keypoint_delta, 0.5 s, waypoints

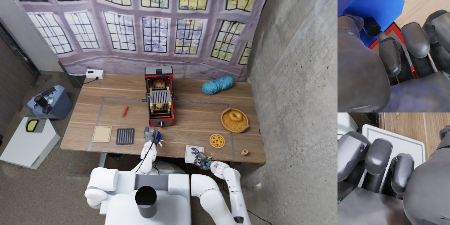R 192 1293 466, -83 15 54, -13 -99 7, 55, tips -50 -133 238, -48 -199 239, -15 -137 142, 7 -135 145, 23 -142 130. L -85 1284 578, -15 97 20, -16 -22 96, 27, tips -37 145 230, -36 181 231, -12 139 145, 10 140 147, 28 145 133. Camera 1350, 2 86 52, 100 -2 0

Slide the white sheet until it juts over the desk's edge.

R501463495501508497498500500t500500500i500500500 L500500500499499505500501496t500501500i500500500
